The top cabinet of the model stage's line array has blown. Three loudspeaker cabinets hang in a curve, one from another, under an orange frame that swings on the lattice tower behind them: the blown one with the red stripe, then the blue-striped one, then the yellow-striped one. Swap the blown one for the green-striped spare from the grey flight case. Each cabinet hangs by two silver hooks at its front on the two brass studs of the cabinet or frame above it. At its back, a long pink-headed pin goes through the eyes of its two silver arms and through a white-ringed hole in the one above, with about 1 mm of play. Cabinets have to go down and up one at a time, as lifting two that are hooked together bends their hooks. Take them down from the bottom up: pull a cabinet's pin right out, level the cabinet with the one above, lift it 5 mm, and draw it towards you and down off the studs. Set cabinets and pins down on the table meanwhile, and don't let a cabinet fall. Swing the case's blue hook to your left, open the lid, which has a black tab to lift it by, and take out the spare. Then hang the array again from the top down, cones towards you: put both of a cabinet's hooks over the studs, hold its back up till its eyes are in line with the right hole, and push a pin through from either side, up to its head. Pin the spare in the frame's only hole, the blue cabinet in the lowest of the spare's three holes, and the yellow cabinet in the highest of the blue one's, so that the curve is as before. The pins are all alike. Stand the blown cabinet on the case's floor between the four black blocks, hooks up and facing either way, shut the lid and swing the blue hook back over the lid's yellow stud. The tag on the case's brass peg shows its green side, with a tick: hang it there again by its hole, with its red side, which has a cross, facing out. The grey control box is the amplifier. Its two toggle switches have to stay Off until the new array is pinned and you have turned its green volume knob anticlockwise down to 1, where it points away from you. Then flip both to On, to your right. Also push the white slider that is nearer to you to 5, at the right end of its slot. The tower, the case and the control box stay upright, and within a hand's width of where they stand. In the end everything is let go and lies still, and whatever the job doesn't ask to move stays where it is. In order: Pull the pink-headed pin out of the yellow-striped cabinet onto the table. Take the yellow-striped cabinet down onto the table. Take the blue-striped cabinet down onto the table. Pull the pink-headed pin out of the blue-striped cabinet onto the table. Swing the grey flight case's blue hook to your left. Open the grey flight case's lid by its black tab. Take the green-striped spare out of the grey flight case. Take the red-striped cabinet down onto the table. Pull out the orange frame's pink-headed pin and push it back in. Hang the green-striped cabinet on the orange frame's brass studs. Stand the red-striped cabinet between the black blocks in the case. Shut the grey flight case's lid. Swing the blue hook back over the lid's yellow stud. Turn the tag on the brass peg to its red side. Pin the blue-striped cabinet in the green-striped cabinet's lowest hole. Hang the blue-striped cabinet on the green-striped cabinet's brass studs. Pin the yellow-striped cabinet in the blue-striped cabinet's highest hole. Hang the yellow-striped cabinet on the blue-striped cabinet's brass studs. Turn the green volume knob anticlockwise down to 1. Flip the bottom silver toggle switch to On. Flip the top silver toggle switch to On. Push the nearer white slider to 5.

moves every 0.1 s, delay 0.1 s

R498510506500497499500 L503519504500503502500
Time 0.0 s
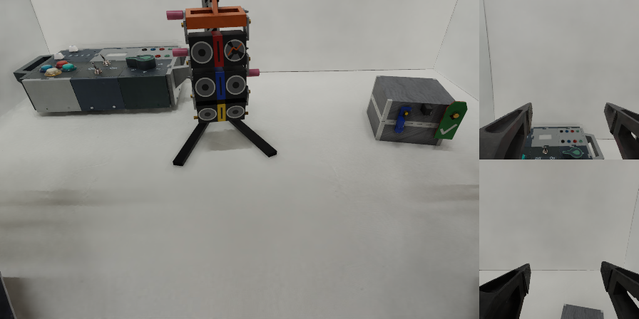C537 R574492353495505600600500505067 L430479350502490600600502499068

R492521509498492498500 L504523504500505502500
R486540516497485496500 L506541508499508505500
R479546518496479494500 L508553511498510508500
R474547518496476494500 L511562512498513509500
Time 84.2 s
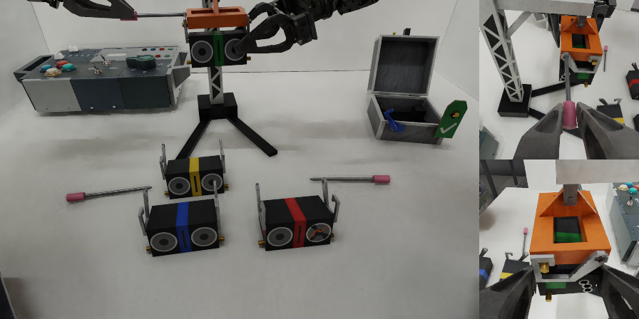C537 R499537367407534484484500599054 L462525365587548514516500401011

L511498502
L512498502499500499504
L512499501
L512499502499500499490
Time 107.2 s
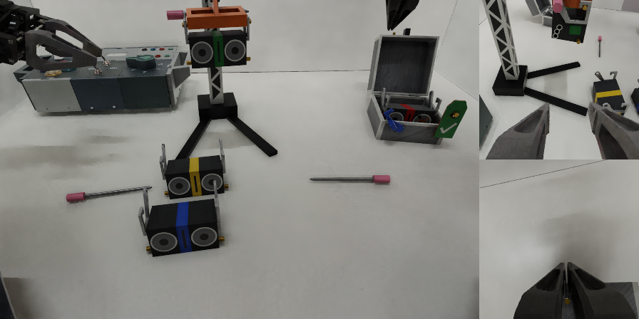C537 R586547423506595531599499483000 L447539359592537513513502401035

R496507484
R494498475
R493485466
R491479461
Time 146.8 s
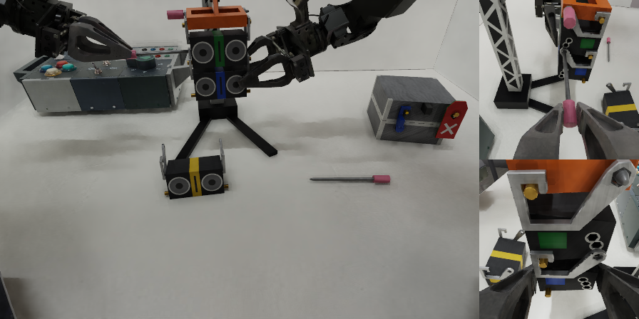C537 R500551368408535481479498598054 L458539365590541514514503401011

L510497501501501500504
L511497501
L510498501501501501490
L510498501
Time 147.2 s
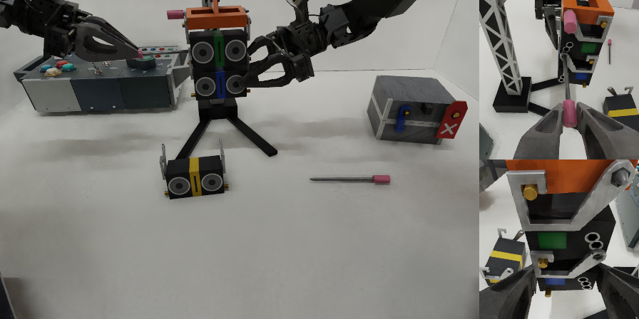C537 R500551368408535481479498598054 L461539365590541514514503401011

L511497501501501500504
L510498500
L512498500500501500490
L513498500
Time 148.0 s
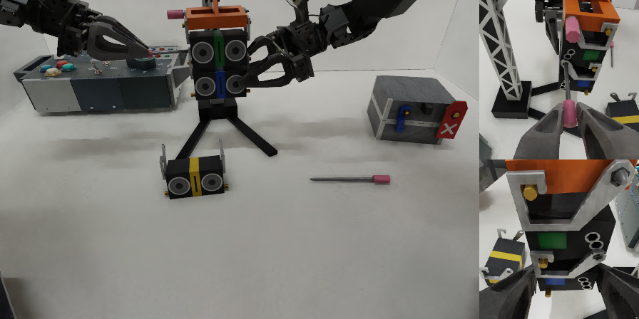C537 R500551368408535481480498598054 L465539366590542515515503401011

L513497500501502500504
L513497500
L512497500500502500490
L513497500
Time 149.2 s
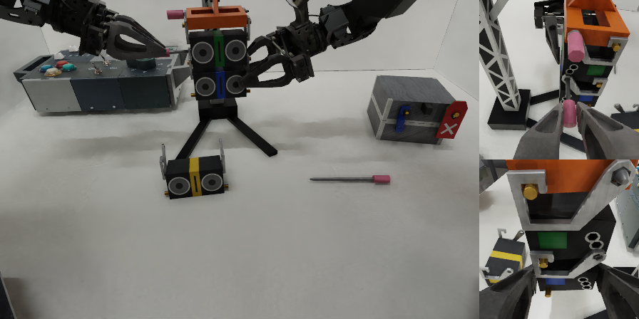C537 R500551368408535481479498598054 L471539367590542515516503401011

L515497500501502500504
L515497501
L514497500
L514497500500503500490
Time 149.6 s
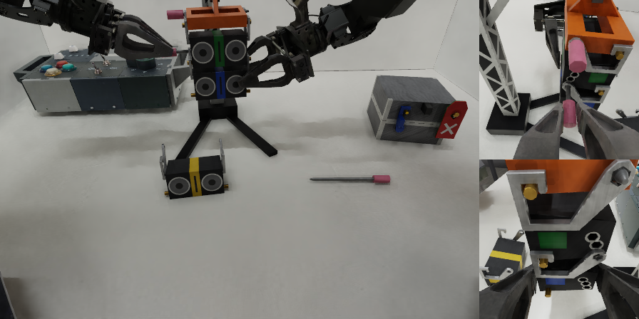C537 R500551368408535481479498598054 L474539368589542516516503401011

L514498500
L514498500501502500504
L511498500
L509498499501502500490
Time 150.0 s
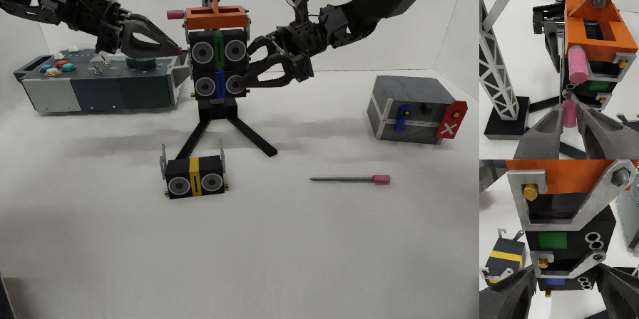C537 R500551368408535481479498598054 L476539368589542516516503401011

L507498499
L507498499500502500504
L507498499
L507498499501502499490
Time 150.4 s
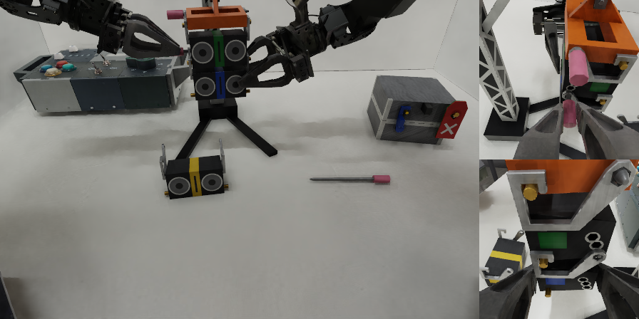C537 R500551368408535481479498598054 L476539368589542515516503401011

L506498499
L505498499500502499504
L504498499
L503499499500501499490
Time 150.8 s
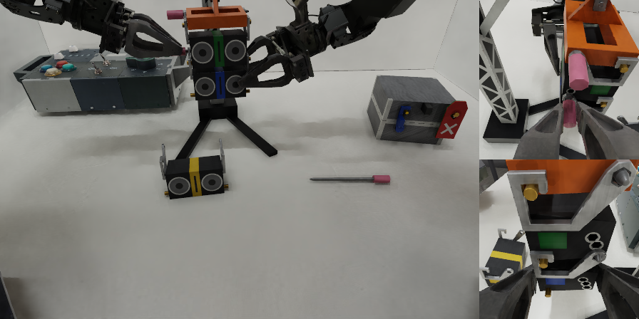C537 R500551368408535481479498598054 L477539368590542514514504401011

hold
L500499500500500500504
L500499500500500500526
L500500499500500500525
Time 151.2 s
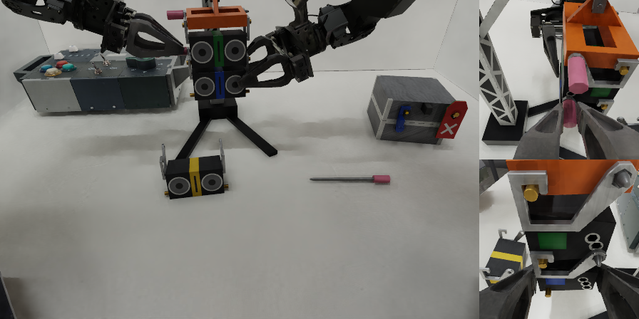C537 R500551368408535481479498598054 L478539368590541513513503401019

L498500501501500501517
L494501503
L494501504
L494501504
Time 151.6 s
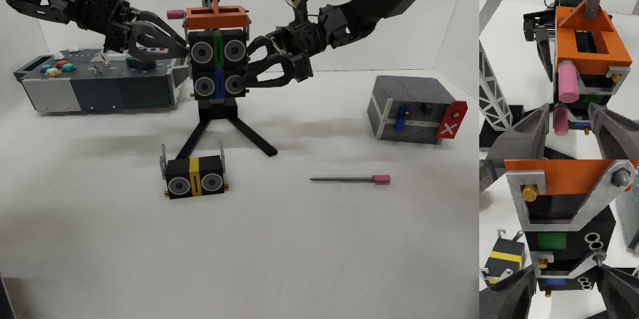C537 R500551368408535481479498598054 L479539367590541512512503401035

L495500503
L496500502
L498499501
R501500500500500500515 L484499498
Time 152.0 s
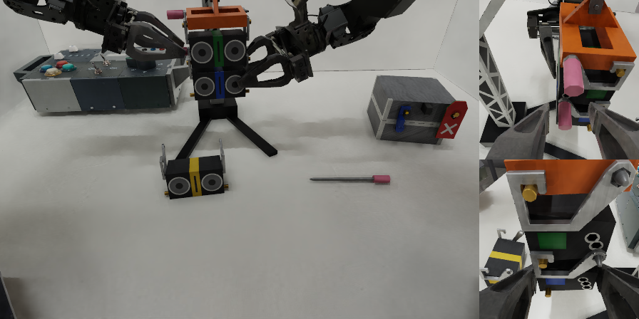C537 R500551368408535481479498598054 L478539368590542513513504401035

R501500500500500500515 L469498496
R501500500500500500513 L465498481
L471499465
R516497502 L486507448498500499500
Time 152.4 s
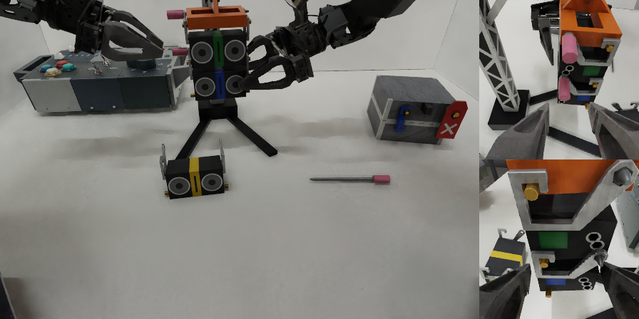C537 R500551368408535481479498598067 L468538363590542515514505401035

R532496504 L495515441496500498500
R543495491 L503531443492500496519
R545496476 L508542449489500495519
R546499463501503500495 L510550457487500495524
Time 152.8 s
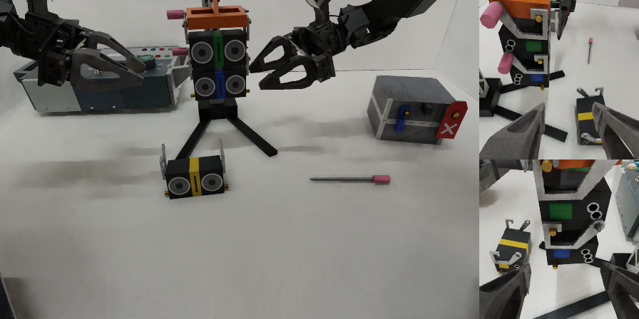C537 R512551366408535481480499598067 L467546345591540512513501401053

R547503458501504499495 L509552463487499495514
R553509460500507498487 L507551473490499496508
R557512464499509497489 L505548481493499497500
R559515465499510496484 L503546487494500499500
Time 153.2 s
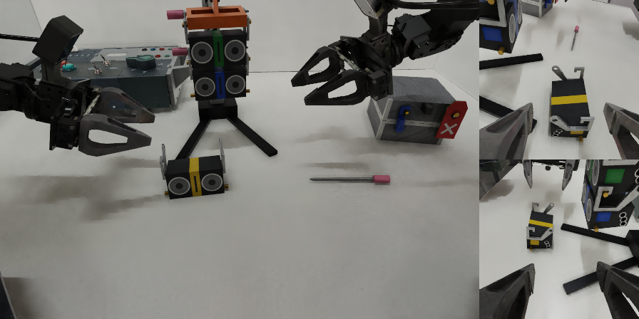C537 R530554353408537488486498599054 L470562337593537509513492401066

R558515465499510496489 L502545491496500500500
R556516465499509496485 L502530493497500500500
R554516465499509497490 L502515493497500499500
R540520471499507498491 L502505494
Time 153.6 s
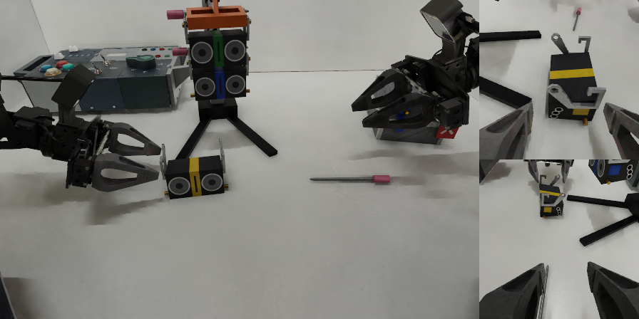C537 R551559344409541499498497600035 L470573336592537510514491401066

R528523477499505498495 L502502493
R512527482498502499500 L502501493
R504529486 L502501493
R499530490497500501500 L502501494
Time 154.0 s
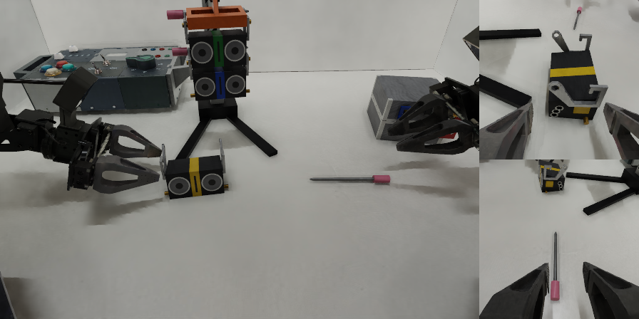C537 R559567339410543504503496600031 L470573336593537509514490401066

R498530493 L501501495
R499520496 L501500496
R500510497 L501500497
R500503497 L501500497
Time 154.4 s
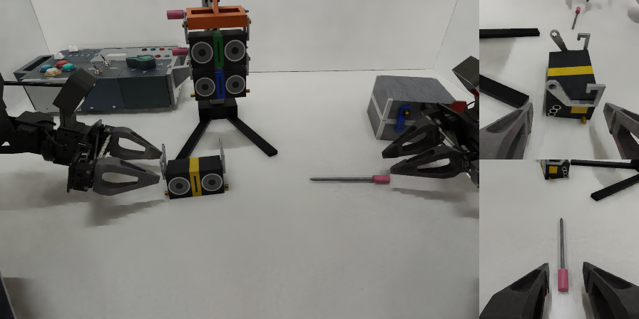C537 R559574338410543503503498600031 L470573335593536509514489402066

R500502497 L501500498
R499502496
R499502496
R499501497
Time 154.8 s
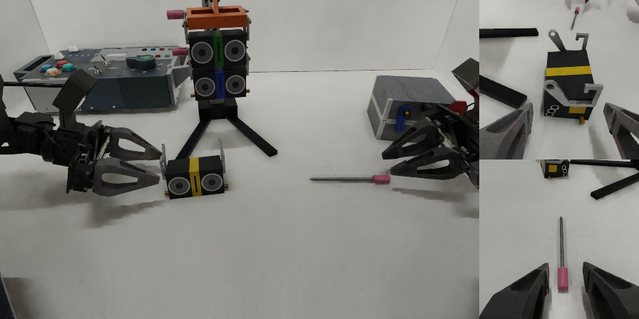C537 R559575338410543503503498600031 L470573335593536509514489402066

R499500498
R499500498
R499500498
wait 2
R497507498 L505505499
R495515497 L511509499500501500500
R495518498 L514510499
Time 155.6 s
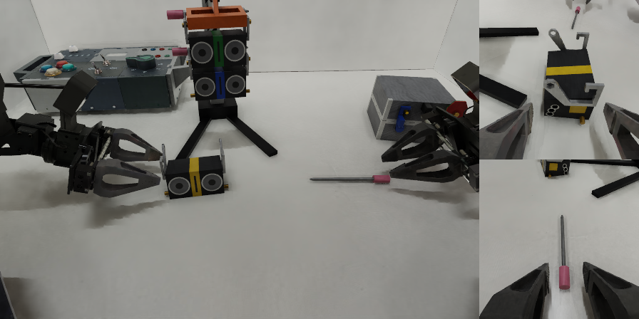C537 R558577337410542504503499600031 L471575334593536509514488402066

R495516500 L515509501
R496510502500499500491 L513508504
R498505503501499499491 L513508504
R500502503501499499489 L508505504
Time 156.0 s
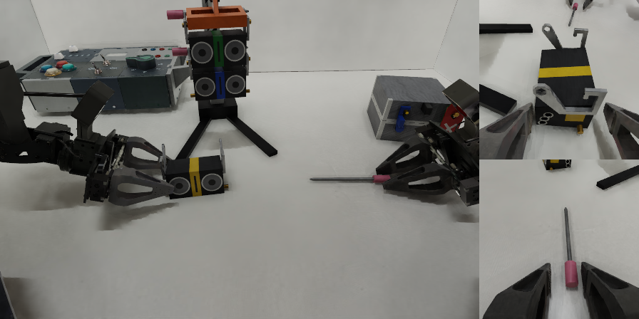C537 R557581337409542504504500600023 L476577334593536508513488402066

R500501503501499499493 L504502504
R499500503 L501501504
R499500503 L501501504
R500500503 L501501503
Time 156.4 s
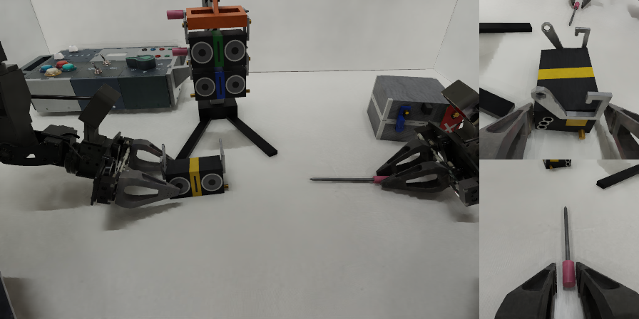C537 R557581337410542503503500600017 L477578334593536508513488402066

R500500502 L501500502
R501500501501500500491 L501500501500500500491
R500500500501500500491 L500500501500500500491
R500500501500500500495 L500500501500500500495
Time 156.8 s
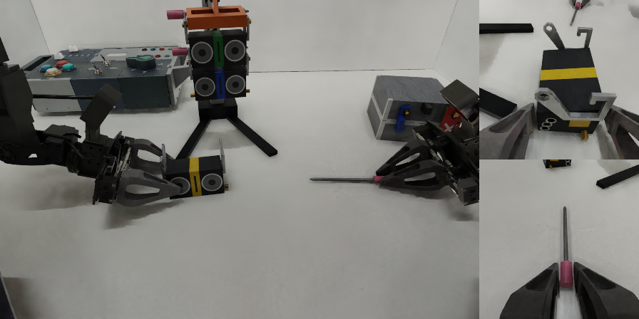C537 R557581337410543503503499600011 L477578334593536508513488402059

hold
hold
hold
R501500500500500500504 L500500499500500500460
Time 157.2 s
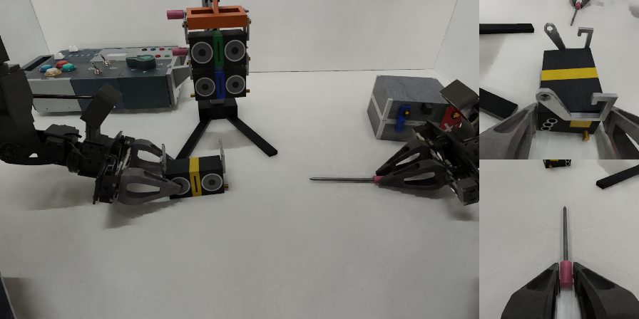C537 R557581337410543503503499600011 L477578335593536508513488402058

L500500500500500500460
L500500499500500500460
L500500499500500500460
L500500499500500500460
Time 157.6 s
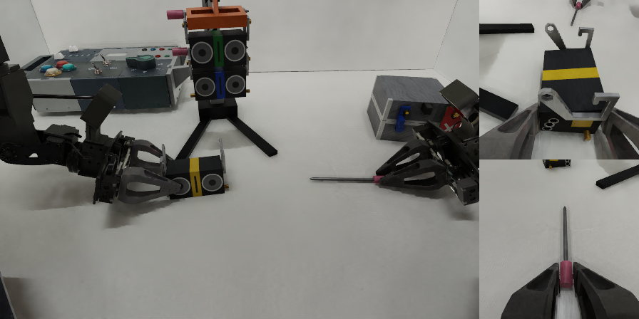C537 R557581337410543503503499600011 L477578335593536508513488402054

R500486500
R500471500
R499451500 L500486500
R498439498 L501473500
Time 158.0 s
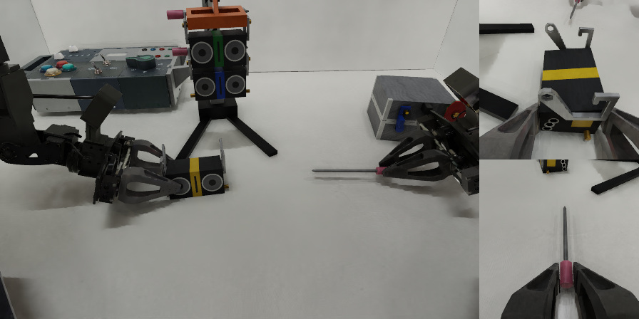C537 R558570339410543504504499600011 L477576335593537508513488402054

R493445510500497501500 L513474518503500500490
R489456522500495502500 L526483533507500501490
R483470541501492502500 L531493544509500501490
R483479556502492502500 L529497551509500501490
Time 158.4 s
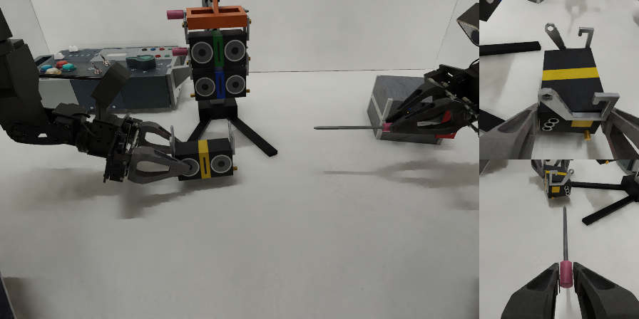C537 R555557346409542500500500600011 L484573342592537509512493401054

R481484564502492502500 L515496552506499500490
R481487565501492502500 L504497548503499500490
R481487565501491502500 L498495535
R481487565501491502500 L496493525
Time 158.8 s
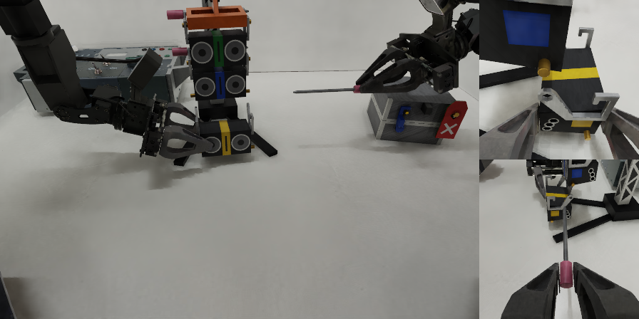C537 R549553368409541491490500600011 L488572357592537509511498401054

R479489551502493502500 L495491516
R478491537502495502500 L495490513
R476494521502497501500 L496490511502498499490
R474494512 L497490511503498499490
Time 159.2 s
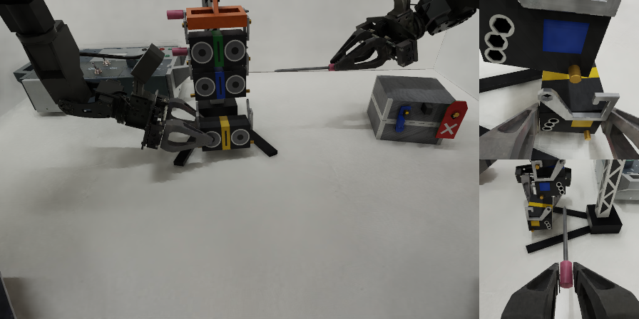C537 R542550381409540485483500599011 L487572358592538508511496401054

R473495505 L497490511503498499490
R473496503 L497490511503498499490
R482496502 L497490511503498499490
R490496501 L497490511503498499490
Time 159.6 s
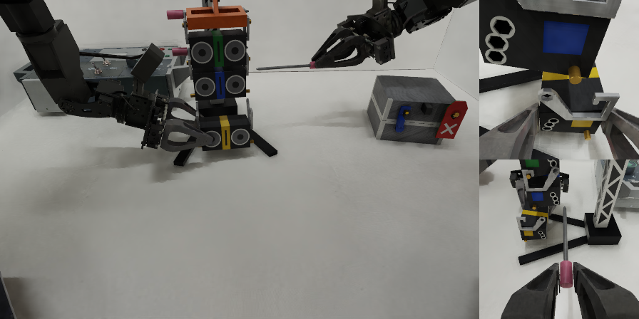C537 R534550382410540484482499598011 L487571358592538509511497401054

R496495501 L497493509
R498495502 L498496506
R498495501 L499498503
R498495501
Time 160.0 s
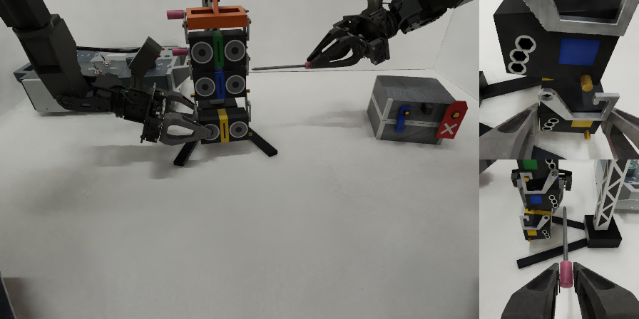C537 R533550382409539484483499599011 L487570361592537511512499401054

R499495501
R499496501
R499498501
hold
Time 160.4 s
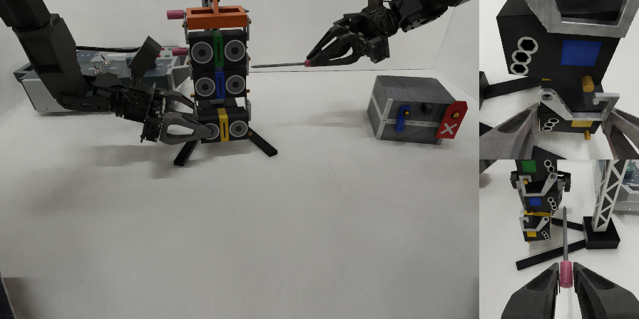C537 R533549382409539485483499599011 L487570361592537511512499401054

hold
hold
hold
L499500500
L498500500
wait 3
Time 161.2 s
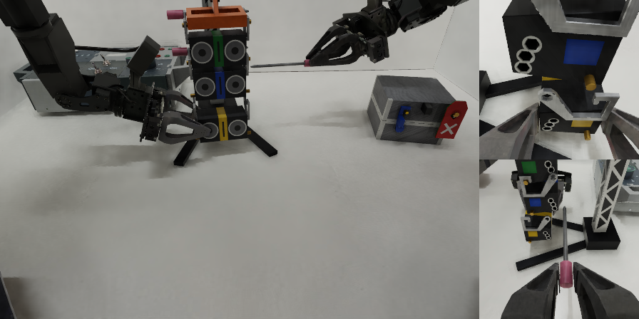C537 R532549382409539484483499598011 L486569361592537511512499401054

hold
R495501499500499500500 L500500499
R489501498499497500500 L501498498499500500490
R482501497 L501496499
R478502497 L501494498
R482502497 L501494497
R488502496 L500494497
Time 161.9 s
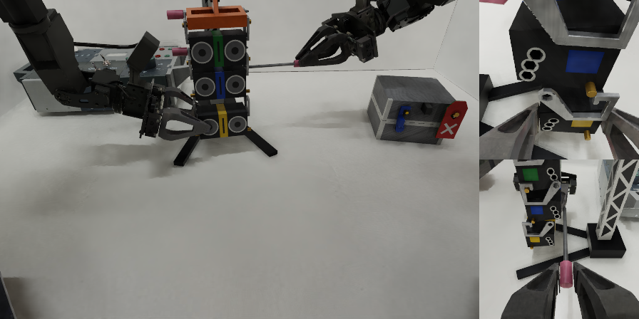C537 R526549381410539482480499598011 L486567362592536512513499401054

R495502496 L500497497
R499501498 L500499497
L500501497
L500501497
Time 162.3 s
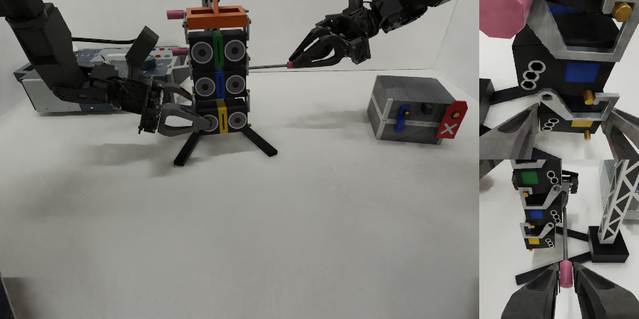C537 R525550380410539482480499598011 L486566361592536511513499401054

L500501498
hold
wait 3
L501497499
L501493499
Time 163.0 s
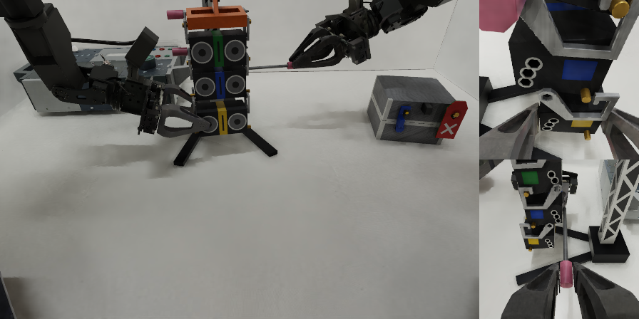C537 R525550380410539482480500598011 L486566361592537511513498401054

L501491499
L501490499
L501494499
L501498499
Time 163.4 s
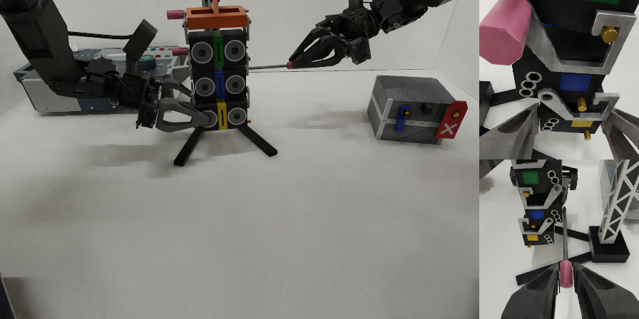C537 R525550380410539482480500598011 L486563361592537512513498401054

L501500503
L500500507
L500500510
R500500499501500500490 L499500513
